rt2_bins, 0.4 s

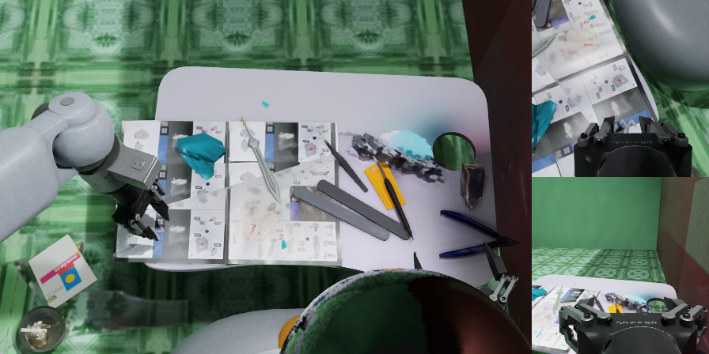R 296 -202 174, 95 15 -28, 15 -99 -2, 102. L 381 238 38, -13 -24 -96, -91 41 2, 38. Camera -16 67 1170, 39 -1 -92, -1 -100 0

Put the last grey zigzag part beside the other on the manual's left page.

0 128 128 128 128 128 128 0 170 70 139 128 127 127 159
